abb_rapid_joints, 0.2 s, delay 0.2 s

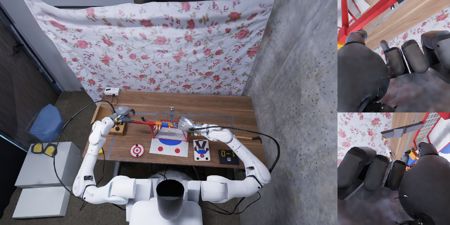R joints -38 -67 -11 -135 -51 37 22, 474 -77 319, 64 5 -76, -33 -88 -34, 26, tips -40 -143 235, -39 -177 235, -13 -139 139, 5 -144 129, 24 -149 124. L joints 61 56 -19 -124 19 -1 -47, 520 271 321, 14 -27 -95, 99 6 12, 33, tips -57 146 225, -56 187 225, -25 148 130, -6 152 122, 13 163 111. Camera -184 -19 1426, 56 3 -82, 3 -100 -1
T_ROB_R: MoveAbsJ [-37.6,-67.5,-11.1,-134.6,-50.7,36.6,22.3], vmax, fine, tool0;
T_ROB_R: g_MoveTo 26.0;
T_ROB_R: Set_thumb [-39.6,-142.8,235.1];
T_ROB_R: Set_index [-38.5,-177.0,234.6];
T_ROB_R: Set_middle [-12.9,-138.7,139.4];
T_ROB_R: Set_ring [4.9,-143.6,129.3];
T_ROB_R: Set_little [24.0,-148.7,123.8];
T_ROB_L: MoveAbsJ [60.9,55.6,-19.3,-124.0,19.4,-0.9,-46.6], vmax, fine, tool0;
T_ROB_L: g_MoveTo 33.0;
T_ROB_L: Set_thumb [-57.1,146.2,225.2];
T_ROB_L: Set_index [-55.7,187.1,225.3];
T_ROB_L: Set_middle [-24.9,147.8,130.1];
T_ROB_L: Set_ring [-5.6,151.8,121.9];
T_ROB_L: Set_little [12.6,162.6,111.0];

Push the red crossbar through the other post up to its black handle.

T_ROB_R: MoveAbsJ [-65.5,-66.4,20.0,-124.6,-41.8,38.8,20.1], vmax, fine, tool0;
T_ROB_R: g_MoveTo 35.2;
T_ROB_R: Set_thumb [-40.7,-140.4,235.9];
T_ROB_R: Set_index [-39.6,-180.0,235.5];
T_ROB_L: MoveAbsJ [61.4,57.1,-23.3,-106.9,17.6,-17.5,-43.9], vmax, fine, tool0;
T_ROB_L: g_MoveTo 42.5;
T_ROB_L: Set_thumb [-58.4,143.7,225.9];
T_ROB_L: Set_index [-57.1,190.3,225.9];
T_ROB_L: Set_middle [-24.9,147.9,130.0];
